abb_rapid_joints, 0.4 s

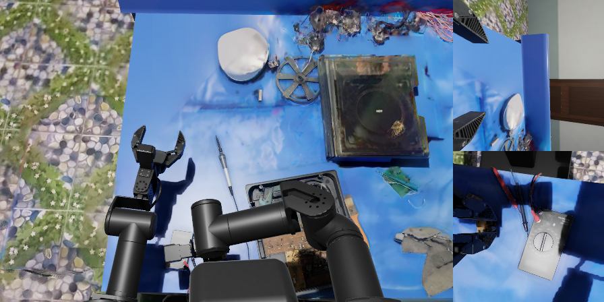R joints -63 -1 105 -93 -63 78 -6, 232 68 29, 0 0 -100, 99 17 0, 22. L joints -2 12 -6 -90 9 11 -3, 595 226 170, 96 -13 -24, -14 -99 -2, 108. Camera 72 9 1351, 35 2 -94, 2 -100 -1
T_ROB_R: MoveAbsJ [-62.8,-0.6,104.7,-93.4,-63.4,78.0,-6.3], vmax, fine, tool0;
T_ROB_R: g_MoveTo 22.0;
T_ROB_L: MoveAbsJ [-2.2,12.0,-6.2,-90.3,9.1,11.2,-2.5], vmax, fine, tool0;
T_ROB_L: g_MoveTo 108.0;

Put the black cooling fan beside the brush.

T_ROB_R: MoveAbsJ [-63.0,-1.3,103.0,-95.1,-64.9,80.0,-7.6], vmax, fine, tool0;
T_ROB_R: g_MoveTo 23.2;
